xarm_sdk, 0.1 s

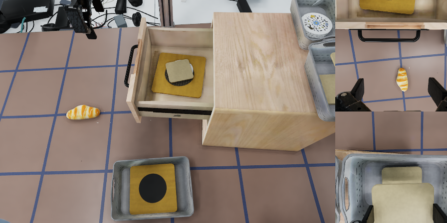R 438 -404 424, 0 0 -100, -100 -1 0, 79. L 598 161 424, 0 0 -100, -100 10 0, 88. Camera 175 -26 807, 42 4 -91, -2 -100 -5
right.set_servo_cartesian([437.7, -403.5, 423.6, -180.0, 0.1, -89.4])
right.set_gripper_position(760)
left.set_servo_cartesian([597.9, 160.9, 423.9, -179.8, -0.1, -95.7])
left.set_gripper_position(845)

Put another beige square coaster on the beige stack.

right.set_servo_cartesian([434.8, -413.9, 349.7, -179.9, 0.0, -89.4])
right.set_gripper_position(661)
left.set_servo_cartesian([597.9, 160.9, 424.0, -179.8, -0.1, -95.7])
left.set_gripper_position(850)
